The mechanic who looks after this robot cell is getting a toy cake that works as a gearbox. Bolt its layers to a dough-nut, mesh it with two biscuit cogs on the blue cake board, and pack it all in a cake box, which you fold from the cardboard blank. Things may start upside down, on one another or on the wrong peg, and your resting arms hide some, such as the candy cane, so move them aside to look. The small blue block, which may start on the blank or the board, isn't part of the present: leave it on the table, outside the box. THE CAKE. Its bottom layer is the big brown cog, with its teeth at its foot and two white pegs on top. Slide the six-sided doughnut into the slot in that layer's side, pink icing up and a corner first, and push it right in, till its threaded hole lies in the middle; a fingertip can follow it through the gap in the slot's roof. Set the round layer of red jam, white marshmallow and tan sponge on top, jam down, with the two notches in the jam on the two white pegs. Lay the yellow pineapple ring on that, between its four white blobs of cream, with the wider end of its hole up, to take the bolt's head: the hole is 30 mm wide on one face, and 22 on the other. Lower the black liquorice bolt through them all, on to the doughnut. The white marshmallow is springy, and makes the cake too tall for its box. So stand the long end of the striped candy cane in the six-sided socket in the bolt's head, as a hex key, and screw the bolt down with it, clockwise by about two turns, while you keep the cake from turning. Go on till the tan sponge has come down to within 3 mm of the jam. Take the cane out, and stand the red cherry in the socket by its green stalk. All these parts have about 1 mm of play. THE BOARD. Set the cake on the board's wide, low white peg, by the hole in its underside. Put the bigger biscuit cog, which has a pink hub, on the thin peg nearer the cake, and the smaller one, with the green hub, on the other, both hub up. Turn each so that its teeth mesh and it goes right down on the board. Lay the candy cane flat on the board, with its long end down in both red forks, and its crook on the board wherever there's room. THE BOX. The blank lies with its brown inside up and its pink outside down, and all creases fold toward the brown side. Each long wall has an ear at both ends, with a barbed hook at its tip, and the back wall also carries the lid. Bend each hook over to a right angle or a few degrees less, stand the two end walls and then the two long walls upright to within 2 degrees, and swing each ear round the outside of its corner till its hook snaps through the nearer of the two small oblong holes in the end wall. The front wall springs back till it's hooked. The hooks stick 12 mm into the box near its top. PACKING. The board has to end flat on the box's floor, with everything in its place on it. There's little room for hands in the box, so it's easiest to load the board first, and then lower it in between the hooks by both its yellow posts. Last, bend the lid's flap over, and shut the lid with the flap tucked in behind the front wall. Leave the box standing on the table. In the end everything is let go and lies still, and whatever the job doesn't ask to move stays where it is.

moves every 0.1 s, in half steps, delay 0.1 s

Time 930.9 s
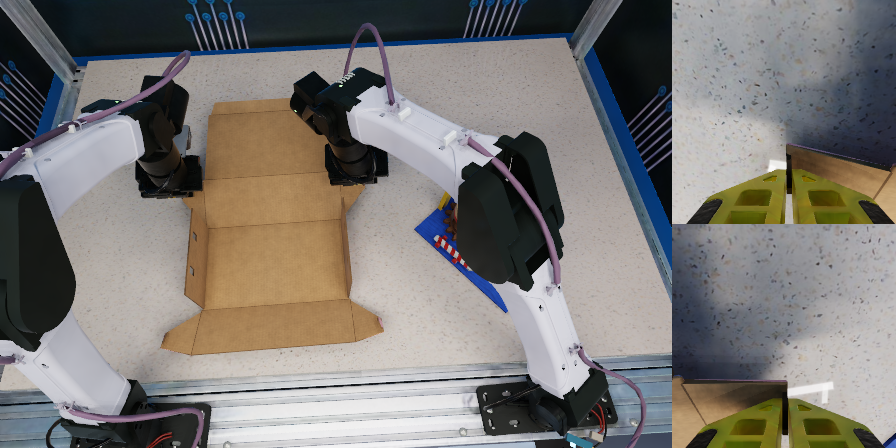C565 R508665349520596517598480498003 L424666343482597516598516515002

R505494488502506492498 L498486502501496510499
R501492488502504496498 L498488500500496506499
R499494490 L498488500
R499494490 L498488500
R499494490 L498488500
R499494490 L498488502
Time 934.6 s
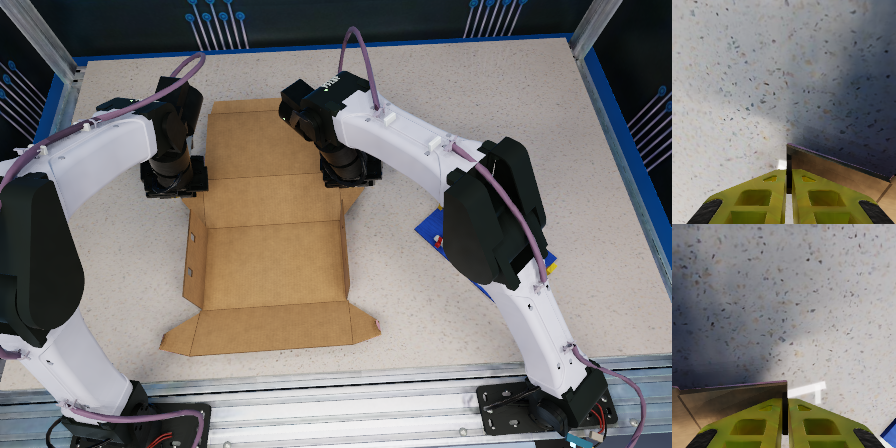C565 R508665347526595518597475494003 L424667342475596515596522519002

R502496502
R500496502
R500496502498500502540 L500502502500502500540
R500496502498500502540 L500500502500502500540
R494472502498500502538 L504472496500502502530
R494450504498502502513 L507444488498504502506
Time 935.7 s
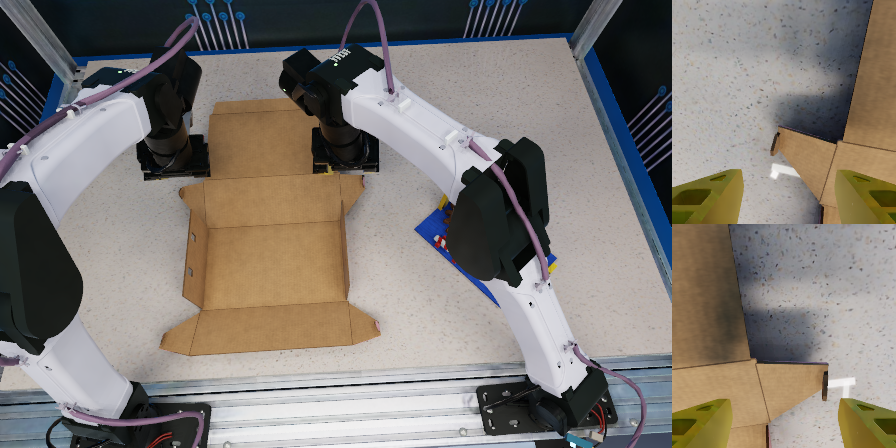C565 R501658349508599515600492497053 L428655345478596519596519519045

R473476555485480601500 L549436395478598495500
R456476548497474606500 L556460387476610493500
R447466553506470612500 L560472385476614493500
R448462551513476591500 L562482387482618491500
R456456548516480571500 L562486389487618489500
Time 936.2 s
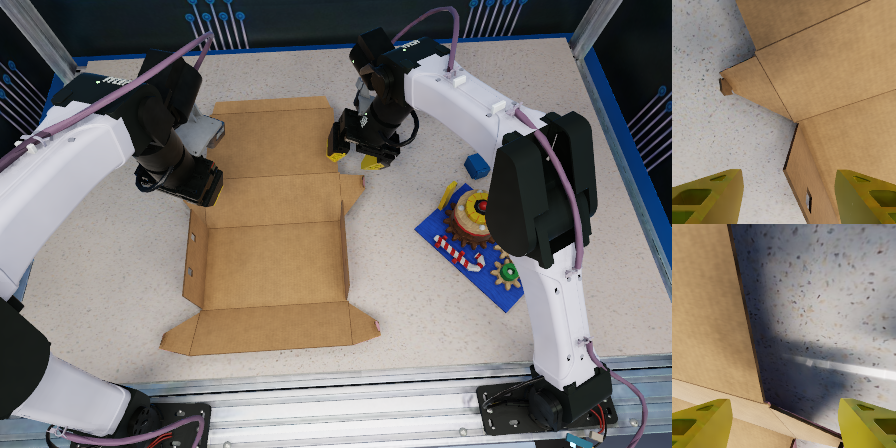C565 R500662357455589496589545499053 L440645330495598518592511463045

R464462536514486547500 L561492391493620488500
R473476523510490534500 L561496397497620486500
R483492519507494524500 L557508407499614484500
R487502515505494518500 L556518417501606482500
R493506512503496514500 L539546444503576486500
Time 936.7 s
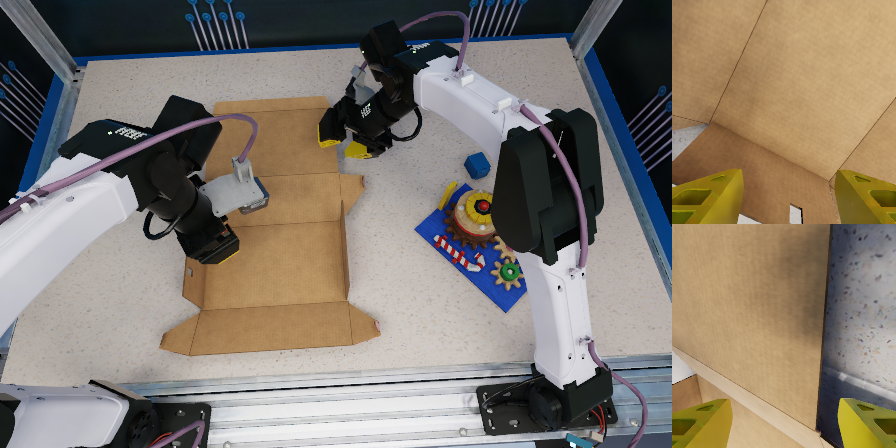C565 R494659361438579498578562506053 L451647312511599509556501417045

R499508510501498512500 L525566471507550490500
R500508508499498512500 L514572493512530491500
R502510506499498510500 L510568507514520493500
R502508506497498510500 L511566513514516493500
R502508506497498510500 L511570513510514494500
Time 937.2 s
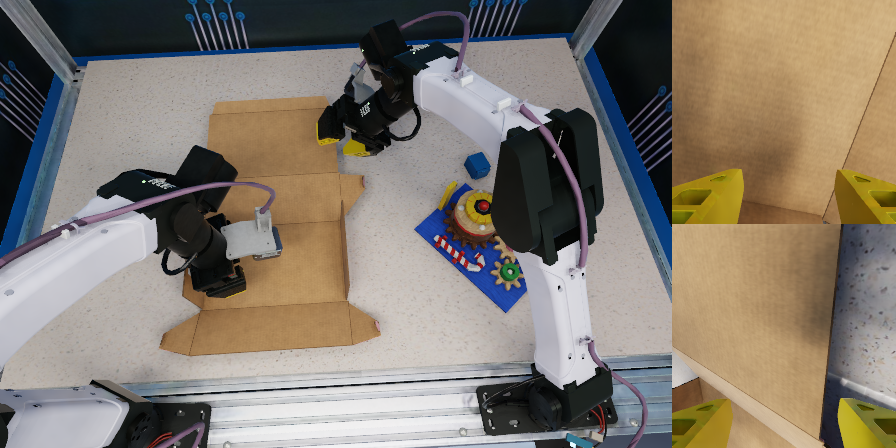C565 R494659362437578500577563507053 L455663304517599503531498405045

R502508506497498510500 L509548512508514496500
R502508506497498510500 L509520512508512496500
R502508506497498510500 L509498512508512496500
R502508506497498510500 L506496504506512496500
R504510506498498508500 L502496498502512498500
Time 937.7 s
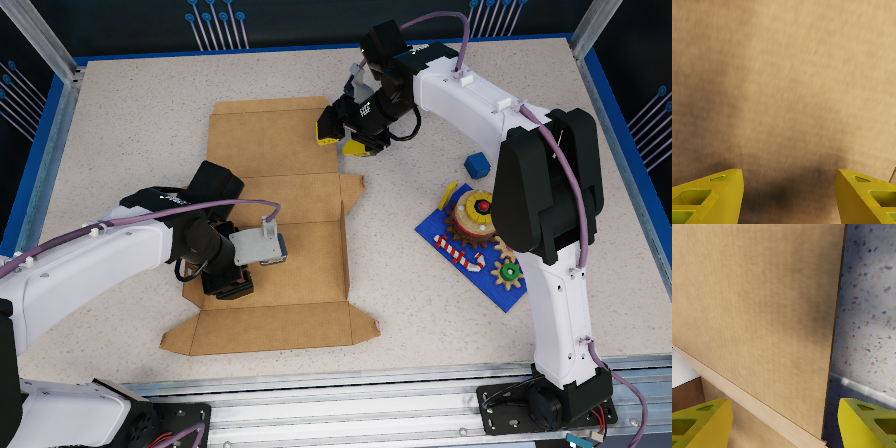C565 R493658362436577500577564508053 L456671306518598506531500405045

R502512504498498506500 L502496494502512498500
R506514504 L500498492500512500500
R508512506 L500498492500512500500
R508512506 L500498492500512500500
R510512505 L500498492500512500500
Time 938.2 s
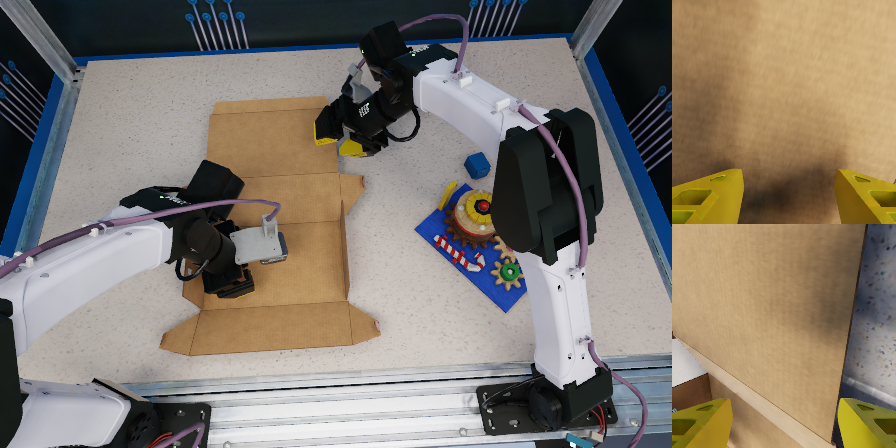C565 R492658361434575499574566508053 L456671306519598507530501405045

R510512505 L500498492500512500500
R510512505 L500498492500512500500
R510512505 L500498492500512500500
R510512505 L500498492500510500500
R510512505 L500498492498506500500
R508508504 L498498492
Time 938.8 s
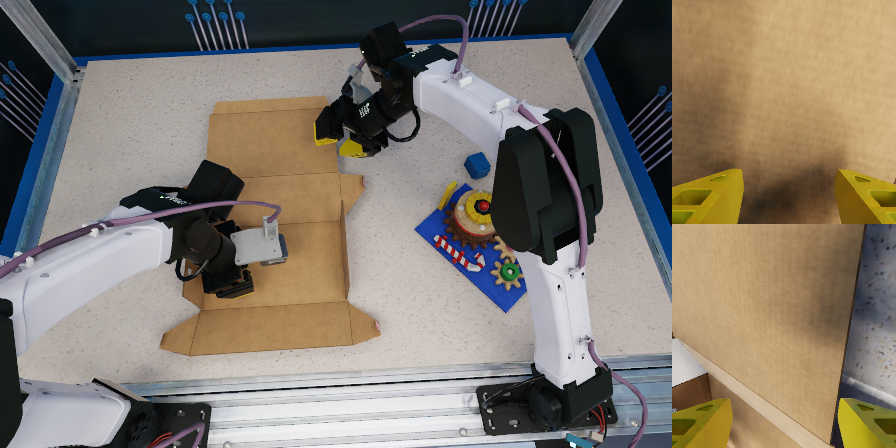C565 R492659362433575498574567508053 L456671306519598507527501404045

R504504502 L498496494
L500496494
L500496496
L500496496
L500496496
L500496496
L500496496
L500496496
L498496496
R492508500 L500496496500502500460
R484520501 L498496496500502500460
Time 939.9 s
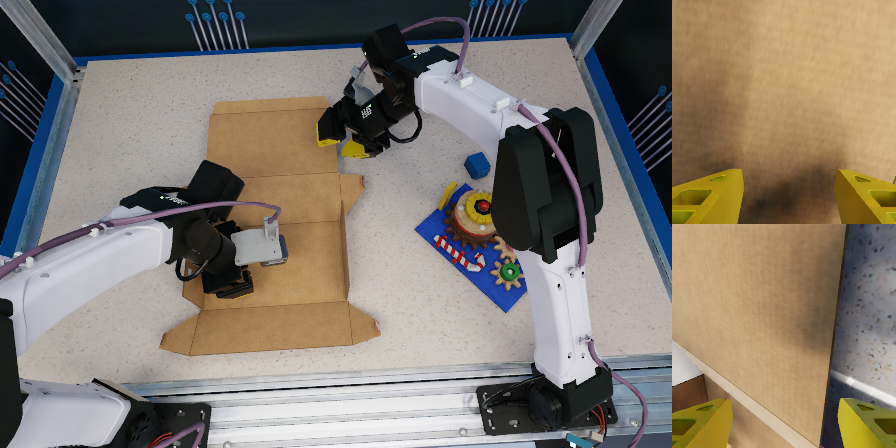C565 R493660362433575498574566508053 L456671306519598506526501403035

R476530501 L498506496500500500476
R470536498496500498500 L498516496
R470538498 L498524496
R464532496 L500528500
R466514496 L502530506
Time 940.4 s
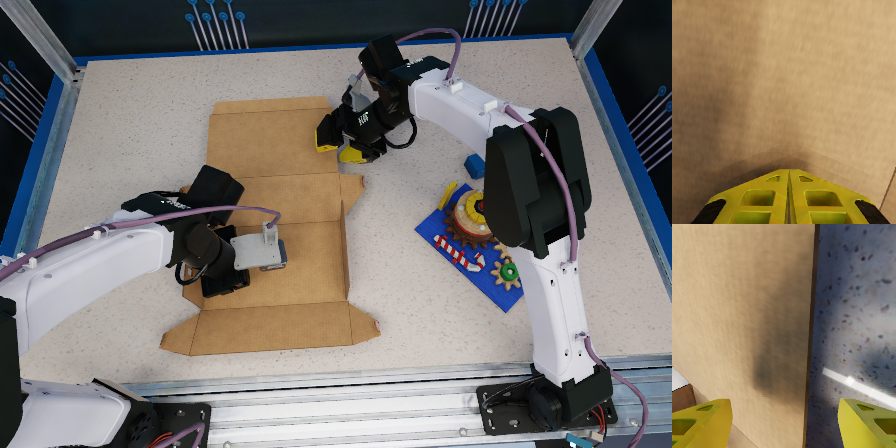C565 R492666363434575497575566507053 L456673304519598505526500403000

R472498499 L502534508
R480490503 L502530506
R484490503 L502528506
R486492503 L502528506
R486492501 L502528506
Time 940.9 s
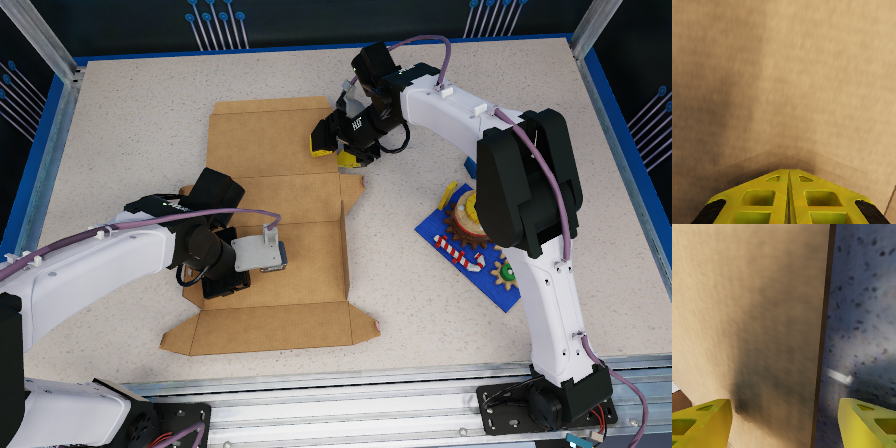C565 R489668362434575497574566507053 L456674304519598505526500403000

R486492501 L502528506
R486492501 L502528506
R486492501 L502528506
R486492501 L502528506
R486492501 L502528506
R486492501 L502528506
R486492501 L502528506
R488492501 L502528506
R488492503 L502528508
R490492503 L502528506
R490492503 L502528506
R488492503 L502528506
R490492503 L502528506
R488492503 L502528506
R490492503 L502528506
R490492503 L502528506
R490492503 L502528506
R488492503 L502528506
R490492503 L502528506
R490492503 L502528506
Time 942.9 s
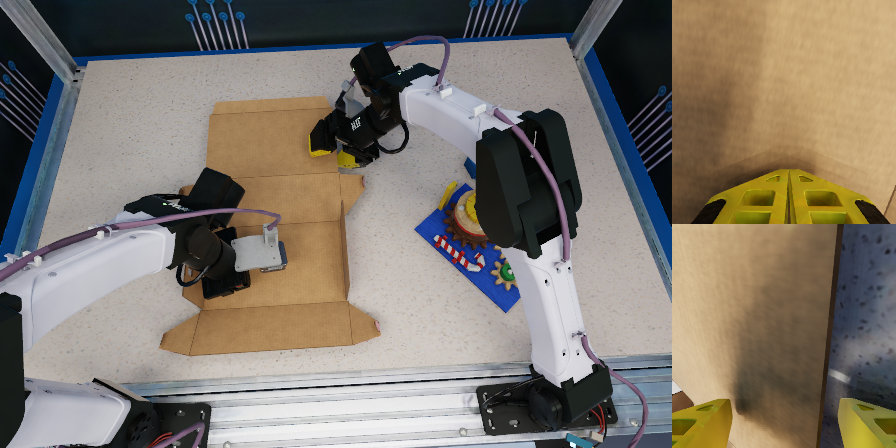C565 R489668362433575497574567506053 L456674304519598505526500403000

R492494504 L502528506
R492492504 L502528506
R492492504 L502528506
R492492504 L502528506
R492492504 L502528506
R492492504 L502528506
R494494504 L502528506
L502528506
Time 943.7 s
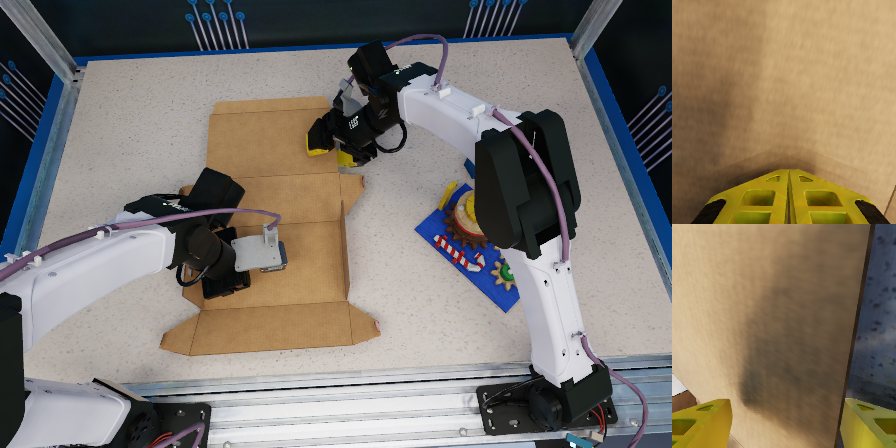C565 R488667362433574497574567507053 L456674304519598505526500403000

R502502502 L502528506
R504504502 L502528506
R502502502 L502528506
R502502500498502500490 L502528506
R502502500498502500490 L502528506
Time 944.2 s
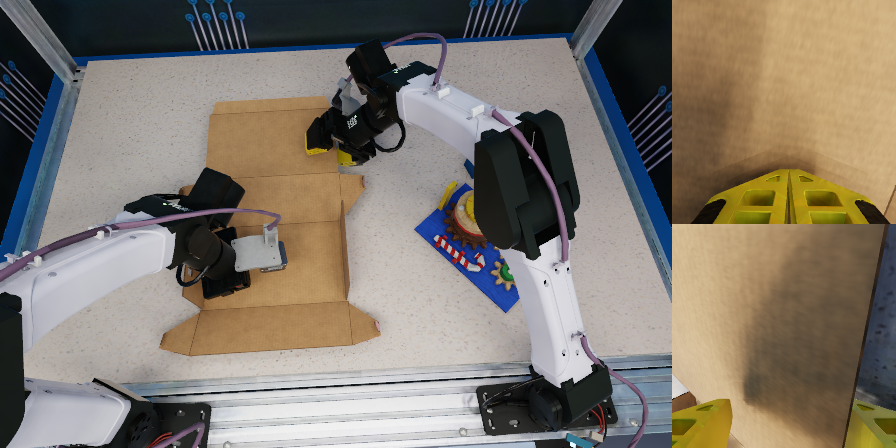C565 R487667362434575498574566507053 L456674304519598505526500403000

R502502500498502500494 L502528506
R502504500 L502528506
R502504500 L502528506
R502502500 L502528506
R500496502504500502500 L502528506
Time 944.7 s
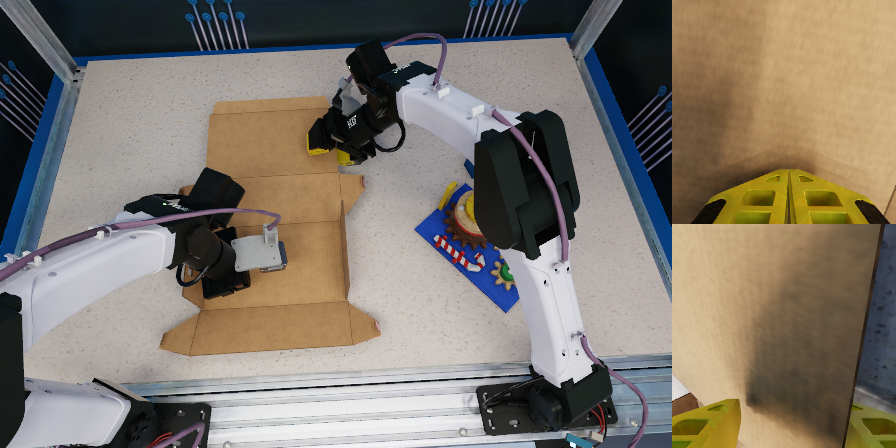C565 R487667363434575498574566506044 L456674304519598505526500403000

R500488504506500502500 L502528506
R496478508512500503500 L502528506
R496470508514500503500 L502528506
R493450510528502507500 L502528506
R493432510540502508500 L502528506
R492414502547502510500 L502528506
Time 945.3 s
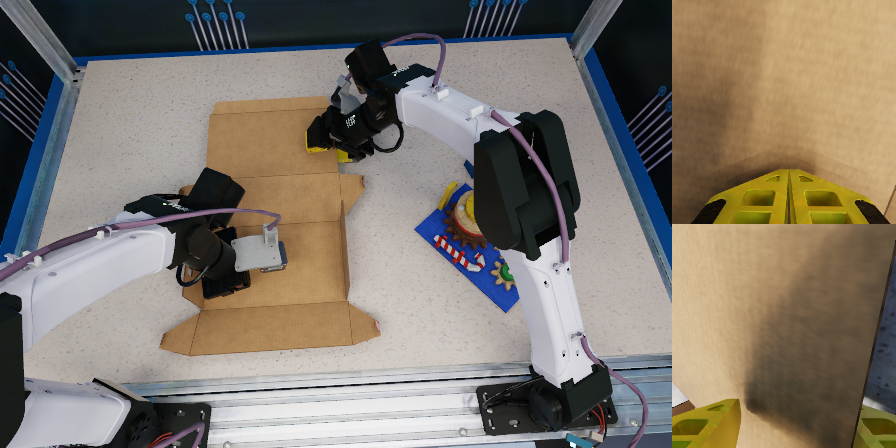C565 R487667364433574502574567509044 L456674304519598505526500403000

R488392505551500513500 L502528506
R490392501551500513500 L502528506
R490392499551500513500 L502528506
R488392493553498515500 L502528506
R488394491553498515500 L502528506
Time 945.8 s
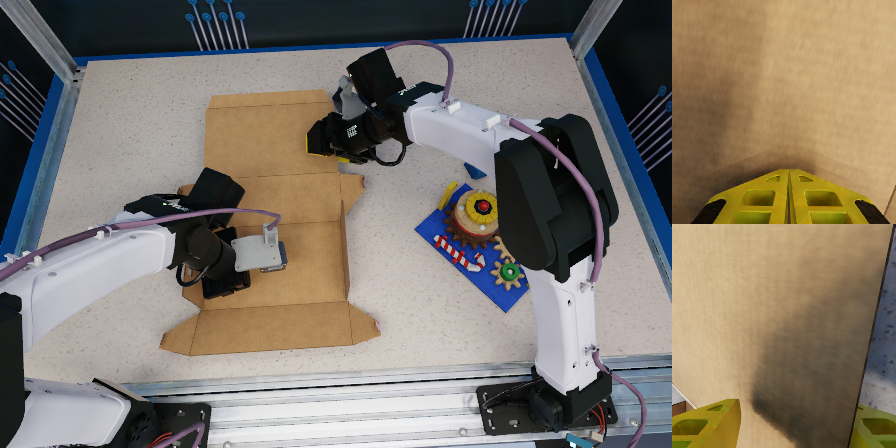C565 R487662361434573517575563520044 L456674304519598505526500403000

R487396487553496515500 L502528506
R487400485553496513500 L502528506
R489402481551496513500 L502528506
R489402479551494513500 L502528506
R489404475551494513500 L502528506
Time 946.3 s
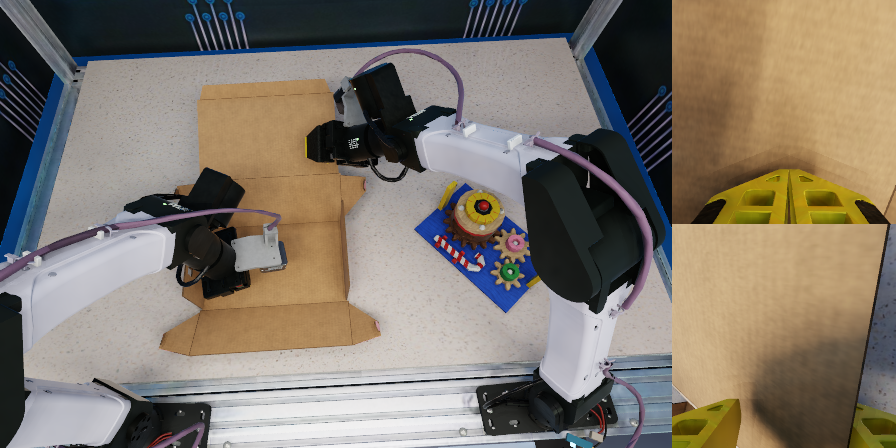C565 R488656358433567533574559532044 L456674304519598505526500403000

R491406472551494513500 L502528506
R490410470553494513500 L502528506
R490412470551494513500 L502528506
R490424468543492512500 L502528506
R490432470533492510500 L502528506
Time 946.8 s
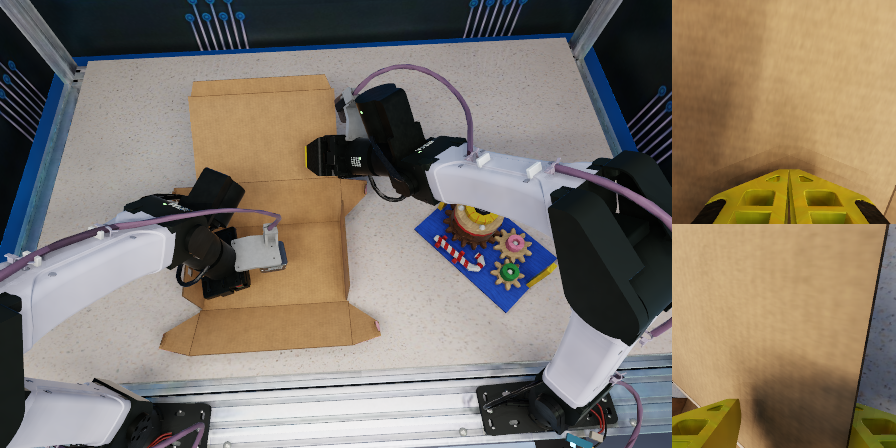C565 R488652353432559544574553542044 L456674304519598505526500403000

R488440471524490509500 L502528506
R488446469520488509500 L502528506
R490450466518488509500 L502528506
R490452464518486507500 L502528506
R490454464516486507500 L502528506
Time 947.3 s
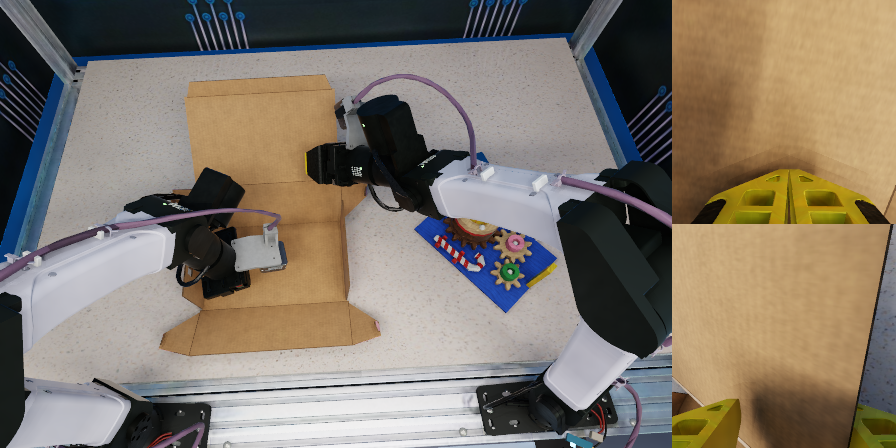C565 R488651350432556548573550547044 L456674304519598505526500403000

R490454466514488507500 L502528506
R490454470514488509500 L502528506
R489454475514488509500 L502528506
R489454477514488509500 L502528506
R489454477512488509500 L502528506
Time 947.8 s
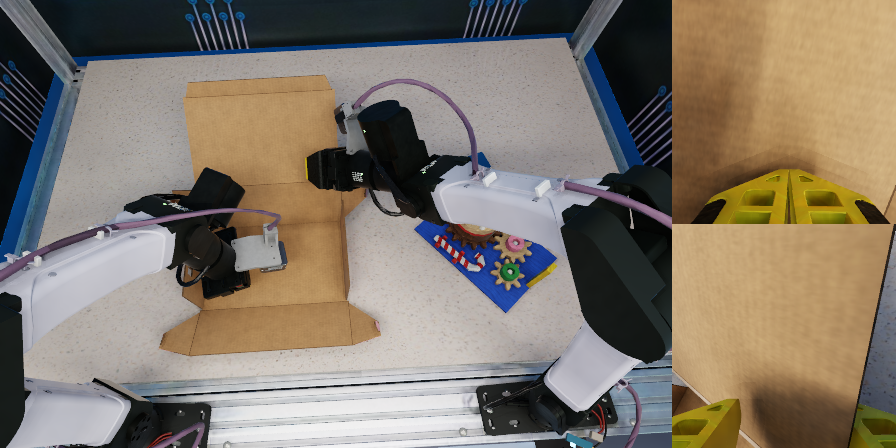C565 R488651348432556547573549548044 L456674304519598505526500403000

R489452479512490509500 L502528506
R489452479512490509500 L502528506
R489454479512490509500 L502528506
R489454477512490509500 L502528508
R489454479512490509500 L502528506
R489454479512490509500 L502528506
R489452479512490509500 L502528506
R489454477512490509500 L502528506
R489454477512490509500 L502528506
R489454479512490509500 L502528506
R489452479512490509500 L502528506
R489452479512490509500 L502528506
R489452479512490509500 L502528506
R489452479512490509500 L502528506
R489454479512490509500 L502528506
R489456481512490509500 L502528506
R489460489510492507500 L502528506
R488462493510492509500 L502528506
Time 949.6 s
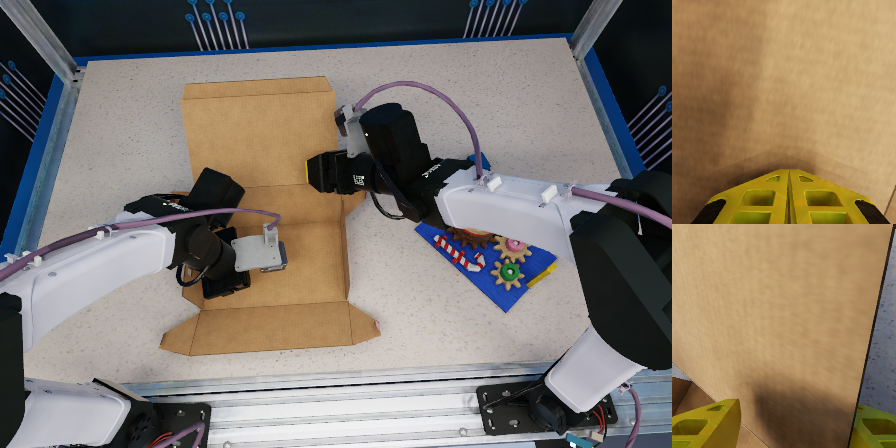C565 R488650346431555547572548550044 L456674304519598505526500403000

R488462493510492509500 L502528506
R488462493510492509500 L502528506
R488462493508492510500 L502528506
R484462491508492510500 L502528506
R479460489506490508500 L502528506
R481458479516490509500 L502528508
R482454467529490511500 L502528506
R484452455539490510500 L502528506
R484452453543490512500 L502528506
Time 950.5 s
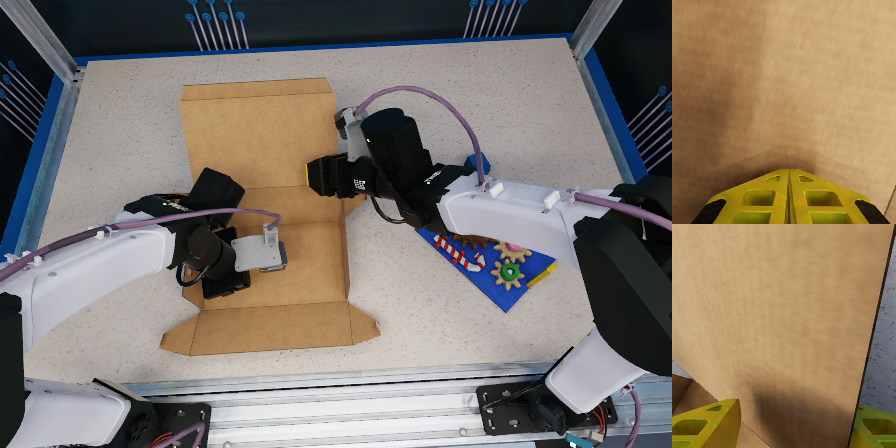C565 R489649345431553549572546552044 L456674304519598505526500403000

R484458457541492512500 L502528506
R484462463537492512500 L502528506
R484464467533492510500 L502528506
R483466475523492511500 L502528506
R483468475520492509500 L502528506
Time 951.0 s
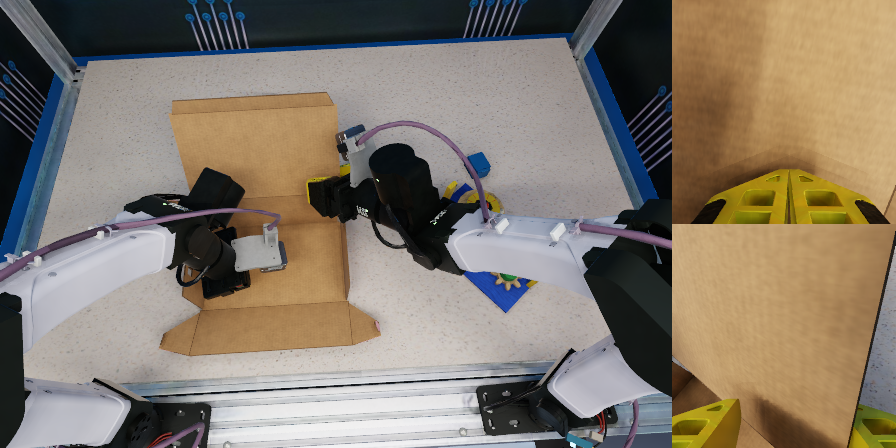C565 R489647338430541558571534562044 L456674304519598505526500403000

R483470473521492511500 L502528506
R484470469523492511500 L502528508
R484470467523490511500 L502528506
R485472471518490509500 L502528506
R483472475514490509500 L502528506
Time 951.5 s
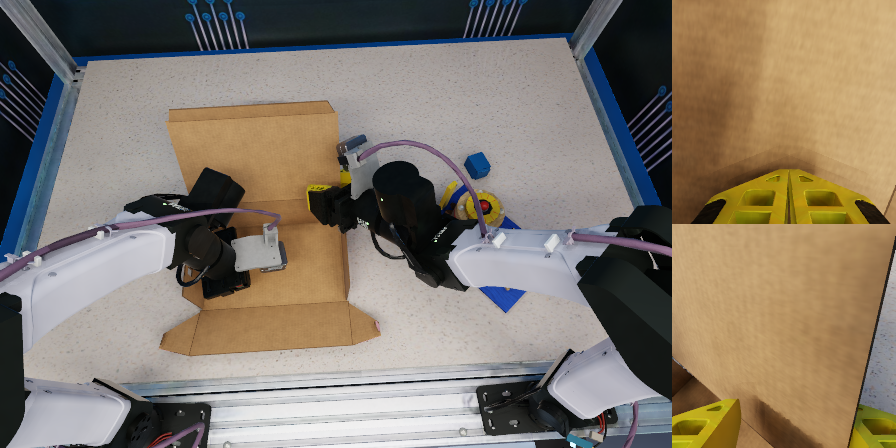C565 R489646336430535562571529564044 L456674304519598505526500403000

R483474479510490507500 L502528506
R483474481508490508500 L502528506
R483474481506490508500 L502528506
R483474481506490508500 L502528506
R483474481506490508500 L502528506
R483474483506490508500 L502528506
R483474481506490508500 L502528506
R483474483506490508500 L502528506
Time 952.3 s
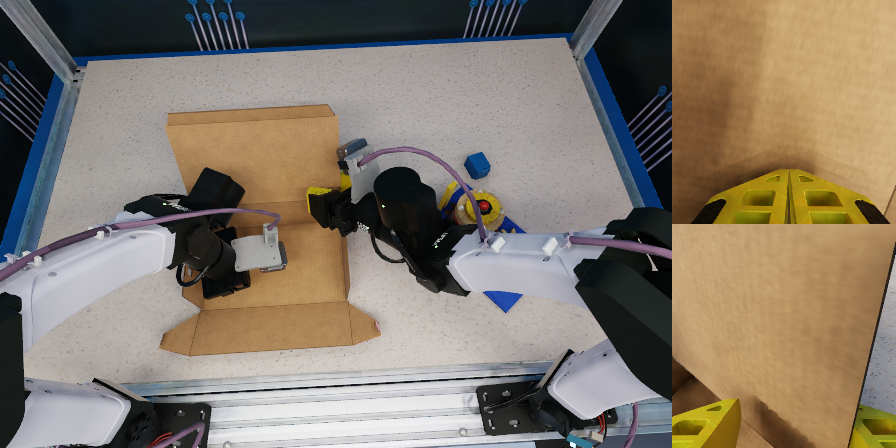C565 R489646335430533563571527565044 L456674304519598505526500403000

R483474483506490508500 L502528506
R483474483506490508500 L502528506
R486480503496494506539 L502528506
R487486521486496505539 L502528506
R496492540480502501521 L502528506
R509504556474510497500 L502528506
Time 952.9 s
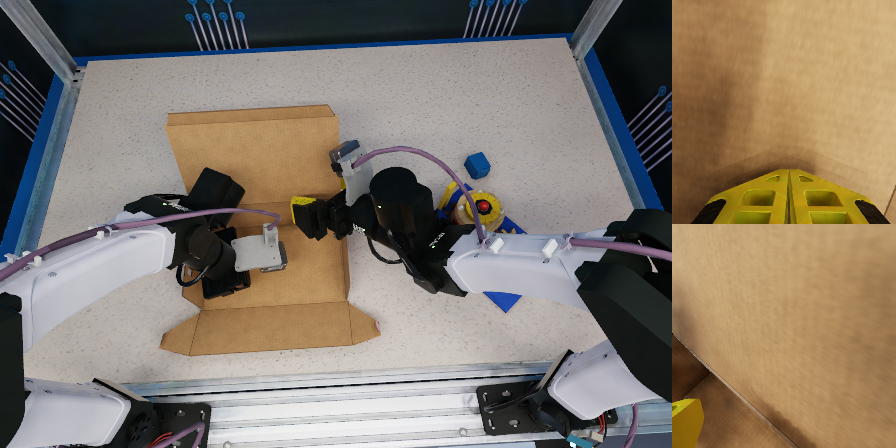C565 R485644333425532558566529569082 L456674304519598505526500403000

R540514534476512495500 L502528508
R563516509480510493500 L502528506
R581512488484510493500 L502528506
R589496479488510495500 L502528506
R589490477490510495500 L502528506
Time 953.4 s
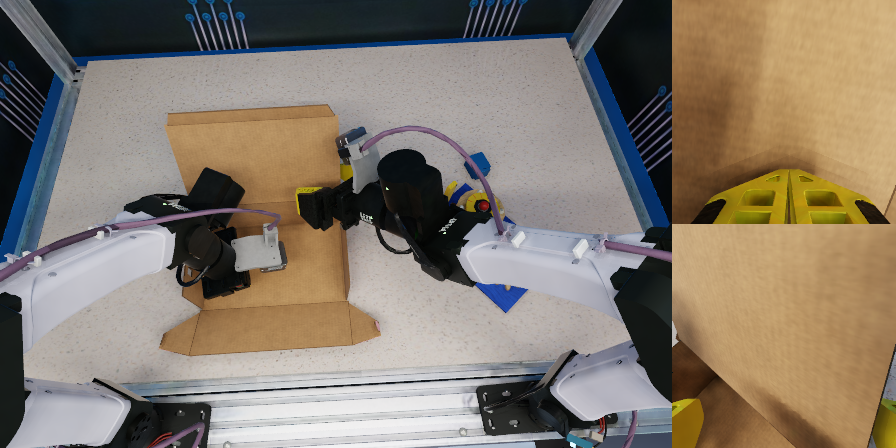C565 R490640333425535556566534567082 L456674304519598505526500403000

R587496478490510495500 L502528506
R589506475490510493500 L502528506
R589512475488510491500 L502528506
R568520489487510489500 L502528506
R546528502487508489500 L502528506
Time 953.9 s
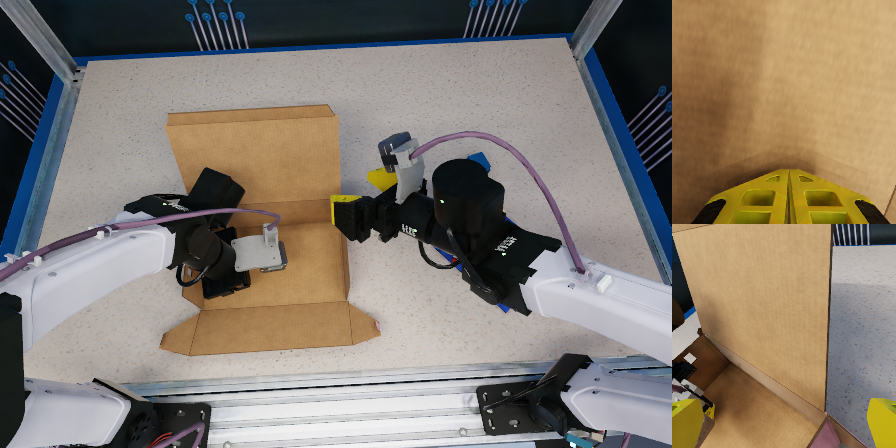C565 R502632326425533557566535567082 L456674304519598505526500403000

R530538508487508489500 L502528506
R529542513487508489500 L502528506
R529536515492510490500 L502528506
R527534517492510490500 L502528506
R527532517492510490500 L502528506
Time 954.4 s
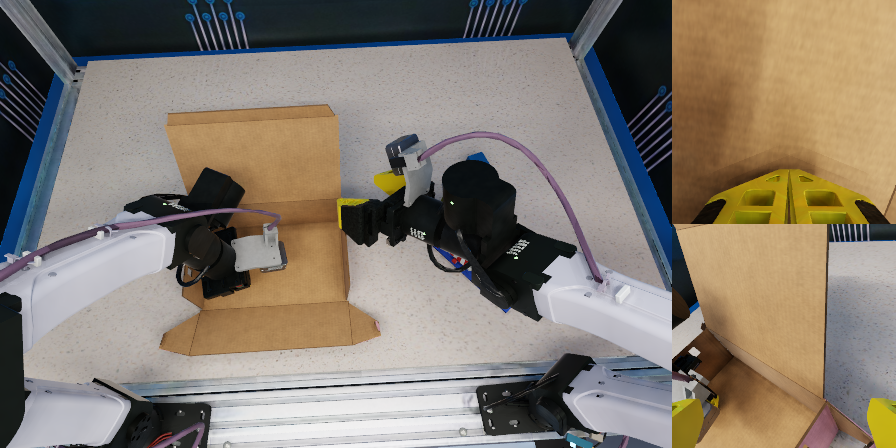C565 R504632324424534556565536567082 L456674304519598505526500403000

R527530519492510490500 L502528506
R527530519492510490500 L502528506
R527530519494510490500 L502528506
R527528519494510492500 L502528506
R527528519494510492500 L502528506
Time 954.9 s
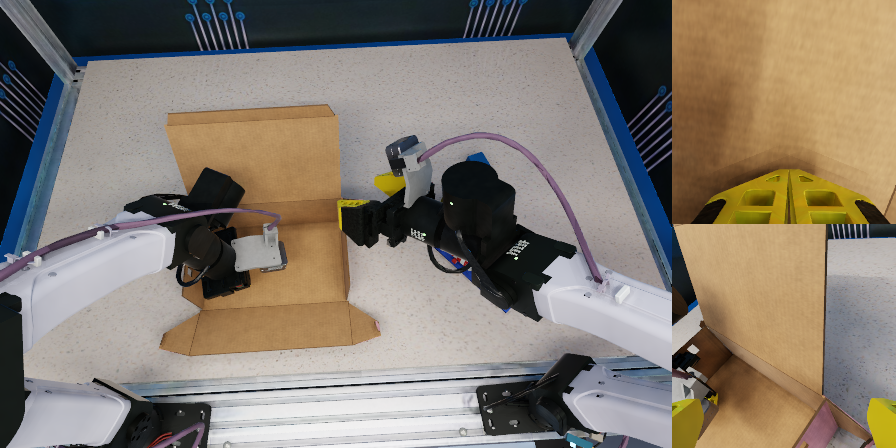C565 R504633324425535556566536567082 L456674304519598505526500403000

R527528519494510492500 L502528506
R527528519494510492500 L502528506
R527528519494510492500 L502528506
R521526515494508492500 L502528506
R512522507494506492500 L502528506
R506518504496504494500 L502528506
R504514504496504496500 L502528506
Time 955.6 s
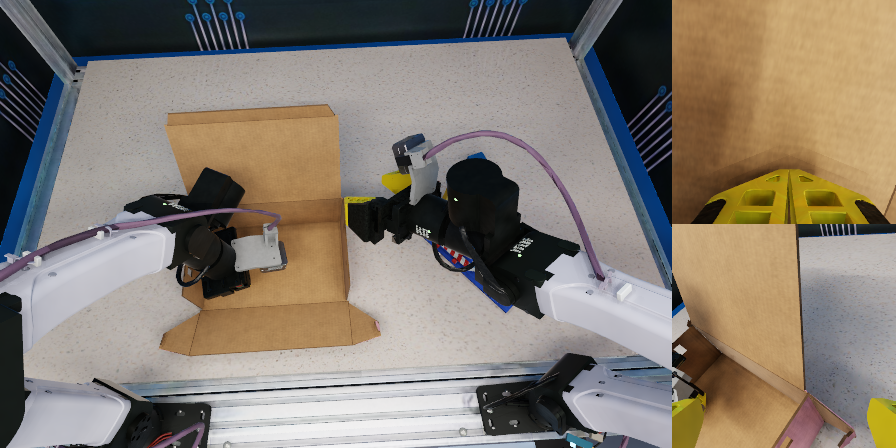C565 R506634326427537557568535564082 L456674304519598505526500403000

R504512504 L502528506
R504512504 L502528506
R504512504 L502528506
R504512504 L502528506
R504512504 L502528506
R504512504 L502528506
R502510504 L502528506
R502508504 L502528506
R502504504 L502528506
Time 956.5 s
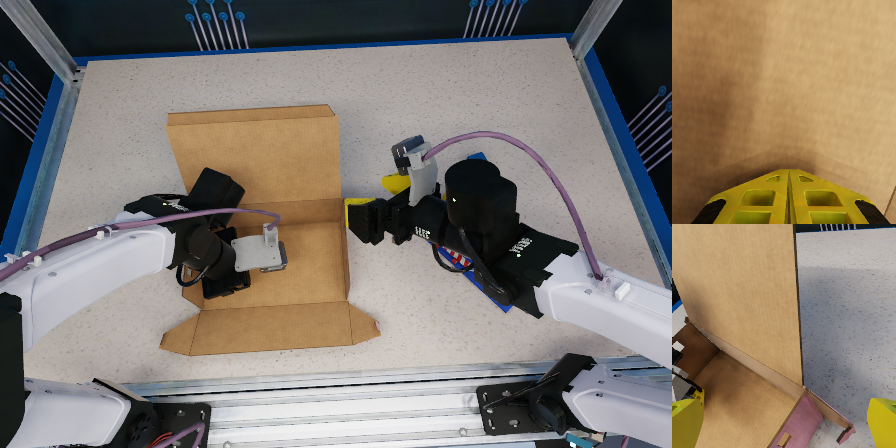C565 R507635326427538557568536564082 L456674304519598505526500403000

R502504504 L502528506
R502504504 L502528506
R512514491475488483460 L502528506
R521524479452472468460 L502528506
R526530469432460465460 L502528506
R526536451418450470460 L502528506
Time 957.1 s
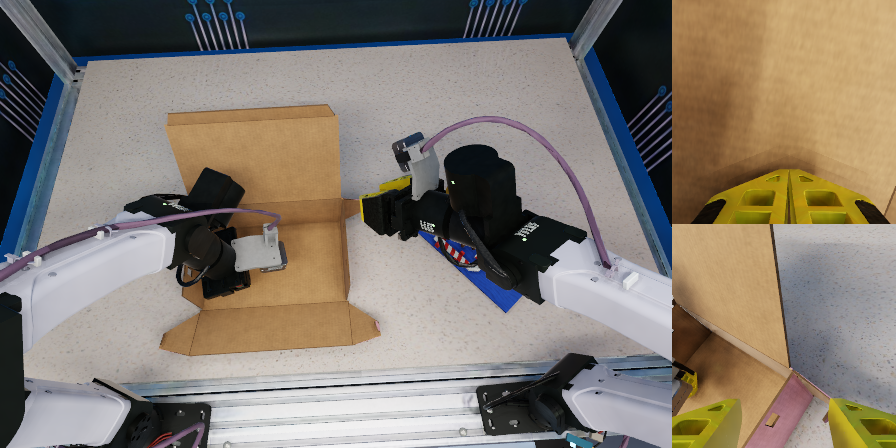C565 R509637327430551549570537561039 L456674304519598505526500403000

R524566427407448479466 L502528506
R526580415403450487488 L502528506
R512576419428462496500 L502528506
R497562436456474502500 L502528506
R482530453480484507500 L502528506
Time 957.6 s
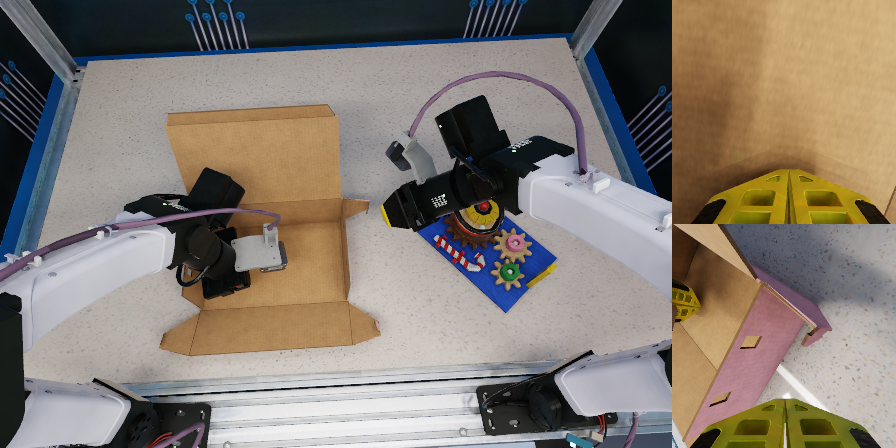C565 R515651321432574504564556553000 L456674304519598505526500403000

R476514467490490508500 L502528506
R471508479494492508500 L502528506
R463504484494494508500 L502528506
R467502486494494508500 L502528506
R477500487494496506500 L502528506
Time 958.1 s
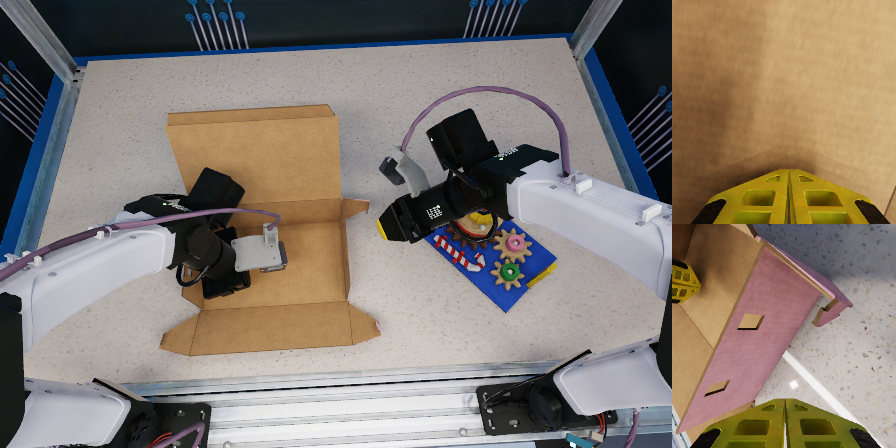C565 R513655318432573498561558554000 L456674304519598505526500403000

R483500489494498506500 L502528506
R485498489494498506500 L502528506
R485498487494496506500 L502528506
R485498489494496506500 L502528506
R485496489494496506500 L502528506
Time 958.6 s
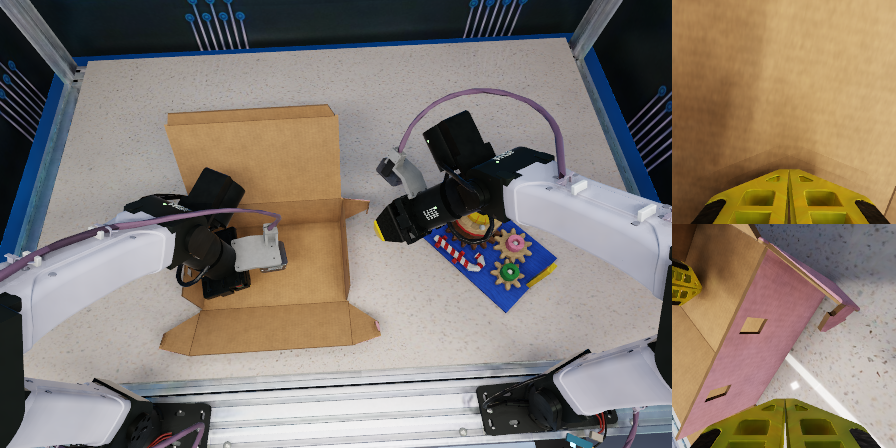C565 R512655318432573498561558554000 L456674304519598505526500403000

R485498487494496506500 L502528506
R485498487494496506500 L502528506
R485498487494496506500 L502528506
R485496487494496506500 L502528506
R485496487492496506500 L502528506
R487498489494496504500 L502528506
R490498491494496504500 L502528506
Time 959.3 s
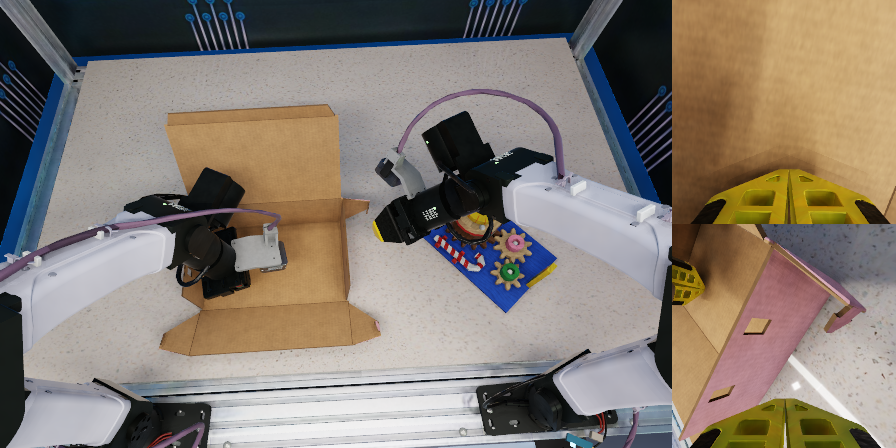C565 R511655317431572498560559554000 L456674304519598505526500403000

R492498490494498504500 L502528506
R492498490494498504500 L502528506
R492498490494498502500 L502528506
R492498490496496502500 L502528506
R492498492496496502500 L502528506
R492498490496496502500 L502528506
R492498492494498502500 L502528506
R492498492494498502500 L502528506
R492498492496498502500 L502528506
R492498492496498502500 L502528506
R492498490496496504500 L502528506
R492498492496496504500 L502528506
R492498492496498502500 L502528506
R492498492496498502500 L502528506
R492498492496498502500 L502528506
R492498492496496502500 L502528506
R492498492496496502500 L502528506
R492498492496498502500 L502528506
R492498492496498502500 L502528506
R492498492496498502500 L502528506
R492498492496496502500 L502528506
R492498492496496502500 L502528506
R492496492 L502528506
R492496492496498502500 L502528506
R492496492496498504500 L502528506
R492496492496498502500 L502528506
R492496492 L502528506
R492496492 L502528506
R492496492 L502528506
R492496492496496504500 L502528506
R492498492 L502528506
R494498494 L502528506
R496498496 L502528506
R496498496 L502528506
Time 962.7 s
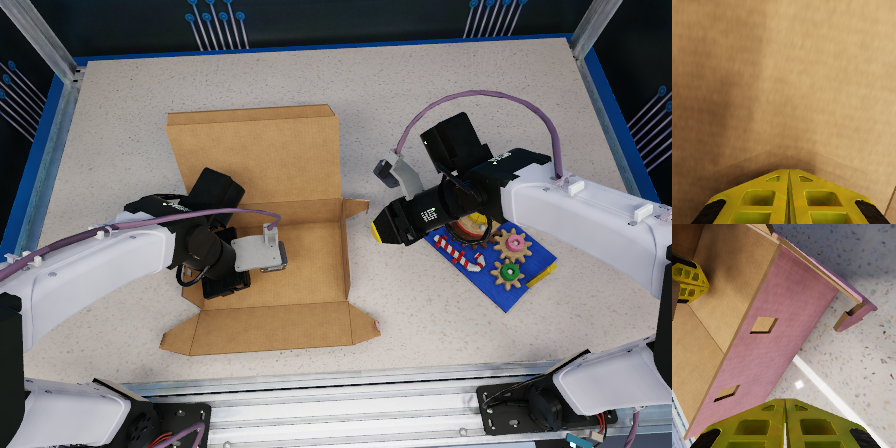C565 R511655317430572496559560553000 L456674304519598505526500403000

R480506491 L502528506
R461512484 L502528506
R449514483 L502528506
R449516487498498500500 L502528506
R462510498 L502528506
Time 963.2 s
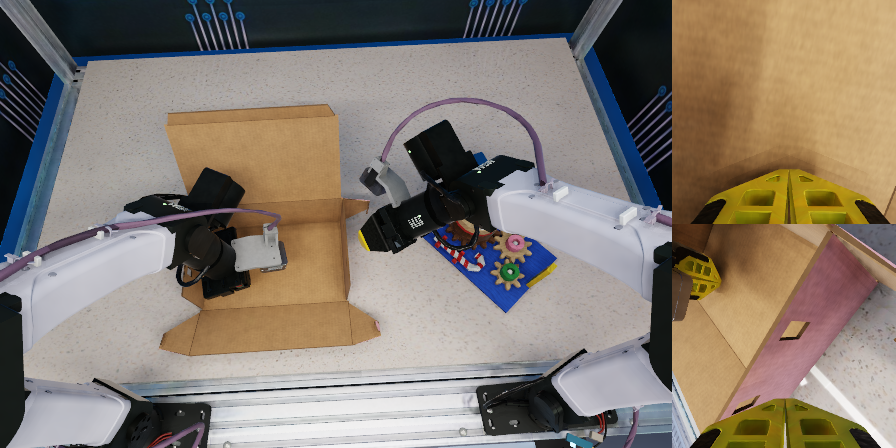C565 R506656314430571493557562554000 L456674304519598505526500403000

R472506507504504500500 L502528506
R475496513506504502500 L502528506
R475492515508502504500 L502528506
R494480532508502504500 L502528506
R513470551508502502500 L502528506
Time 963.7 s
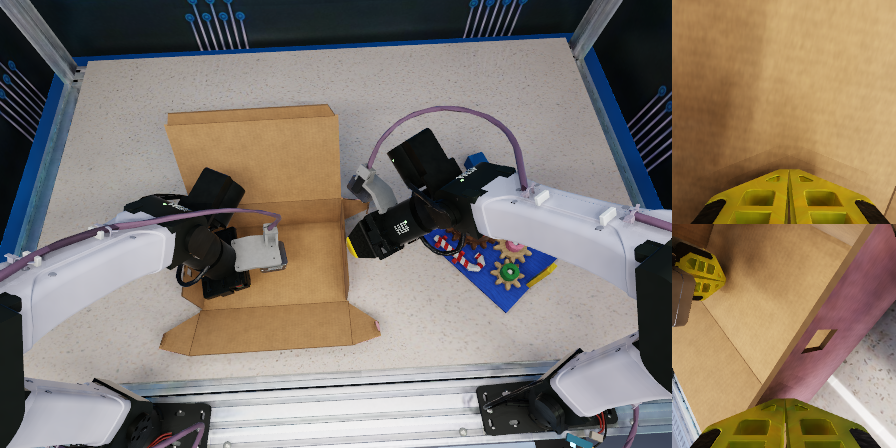C565 R501657311430571491557563553000 L456674304519598505526500403000

R531458566508502502500 L502528506
R546450574508502500500 L502528506
R547464568 L502528506
R537480556496496496500 L502528506
R521494555494494496500 L502528506
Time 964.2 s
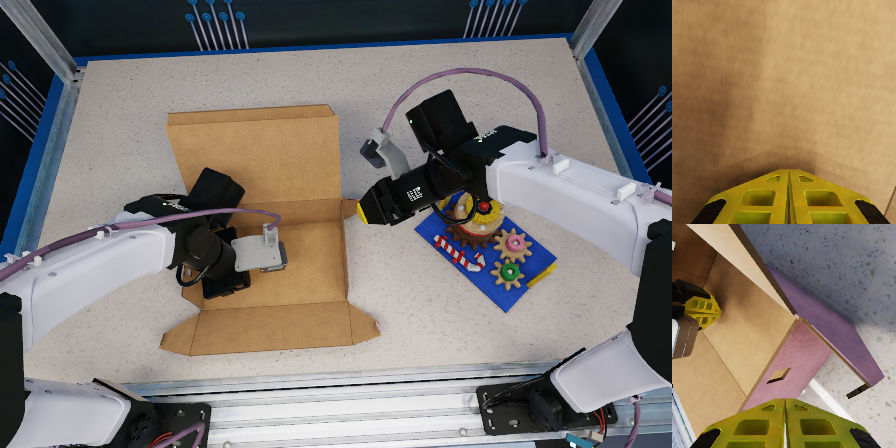C565 R506650324429571497558561554000 L456674304519598505526500403000

R511496558494494498500 L502528506
R505496560496496500500 L502528506
R505494564 L502528506
R504506542 L502528506
R501518520 L502528506
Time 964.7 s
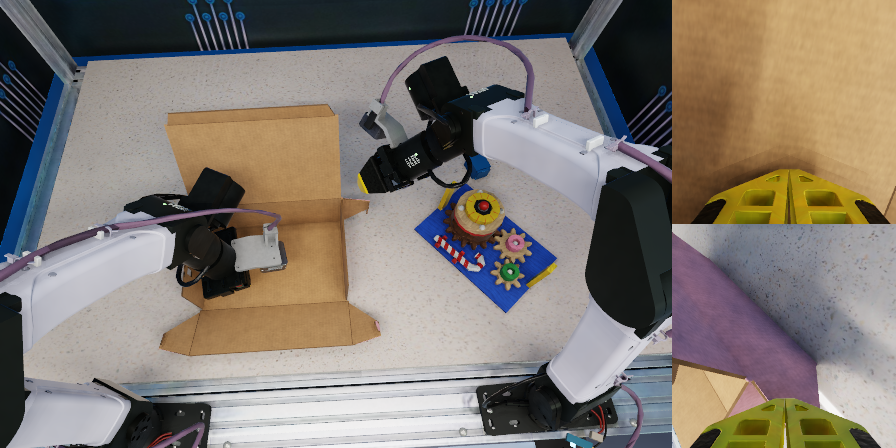C565 R506651337430571496558561554000 L456674304519598505526500403000

R498528502 L502528506
R494532500 L502528506
R492536494 L502528506
R493538488 L502528506
R497526472 L502528506
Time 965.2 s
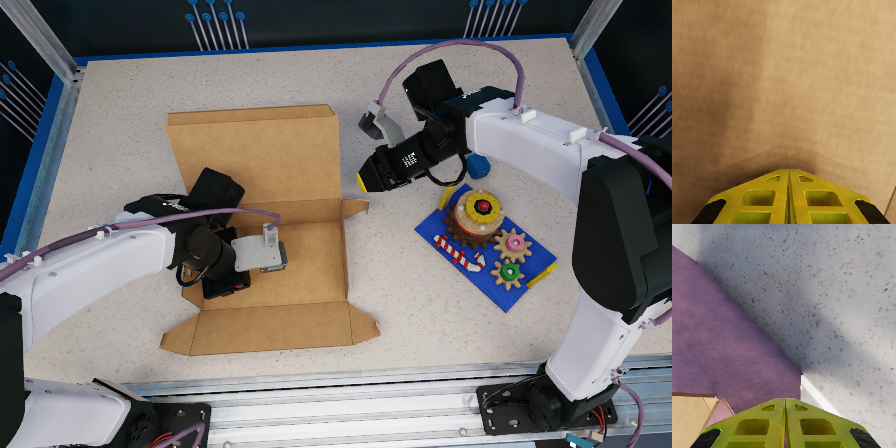C565 R506655339430572495559561553000 L456674304519598505526500403000

R496514460 L502528506
R497500450 L502528506
R499482446 L502528506
R497470448508500504500 L502528506
R498468452510500503500 L502528506
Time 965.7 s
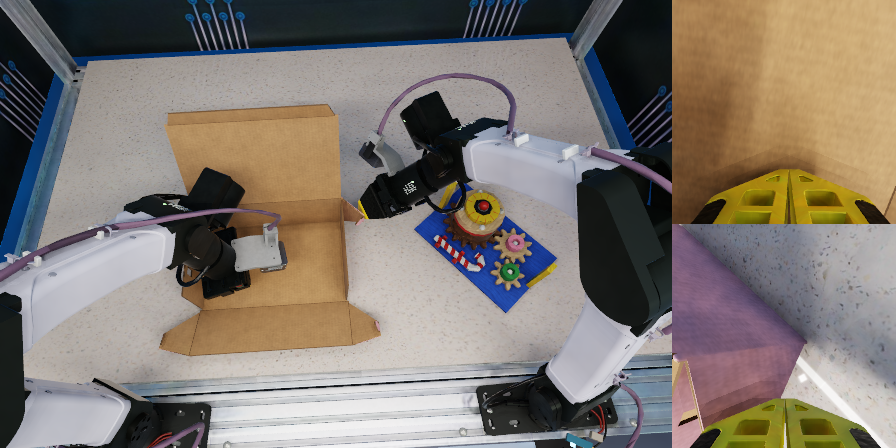C565 R506662329431572491559563551000 L456674304519598505526500403000

R500474454508500504500 L502528506
R502480452508502502500 L502528506
R510480459508502502500 L502528506
R516476465508502502500 L502528506
R513452489512510499500 L502528506
